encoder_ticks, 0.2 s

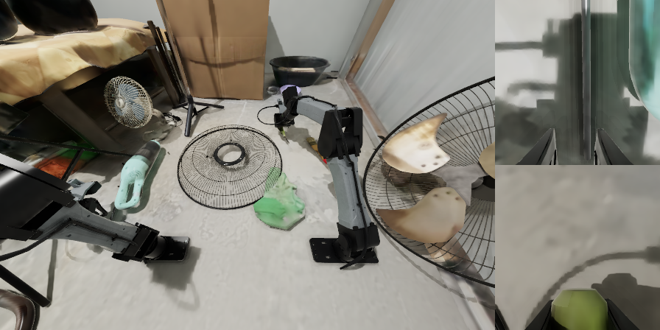R joints 12 145 129 -38 -3 2, 613 -166 64, 56 17 -81, 21 -98 -6, 31. L joints 75 87 51 -50 11 64, 98 548 49, 21 1 -98, 18 -98 2, 26. Camera -69 -3 548, 62 2 -78, 1 -100 -1
2187,3695,3514,1612,2014,2073,31,2901,3036,2630,1474,2176,2779,26

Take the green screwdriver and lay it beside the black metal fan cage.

2188,3704,3466,1668,2047,2052,0,2896,3020,2583,1512,2162,2762,26
